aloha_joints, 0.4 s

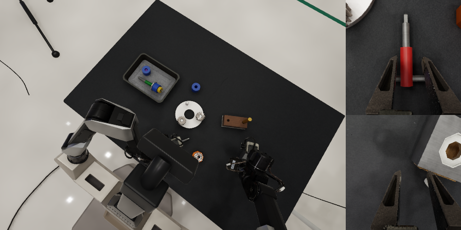R joints 13 83 -60 18 -11 -13, 360 -268 98, 40 2 -92, 36 -93 13, 33. L joints -66 111 -40 -44 40 -4, 257 -10 24, 59 -35 -73, -53 -85 -2, 29. Camera 208 -21 855, 18 13 -98, 59 -80 0
[-1.160, 1.944, -0.697, -0.765, 0.702, -0.062, 0.30, 0.223, 1.443, -1.046, 0.309, -0.190, -0.222, 0.34]

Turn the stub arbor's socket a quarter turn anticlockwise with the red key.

[-1.023, 1.810, -0.576, -0.898, 0.474, 0.095, 0.30, 0.573, 1.748, -1.444, 0.698, -0.436, -0.572, 0.34]
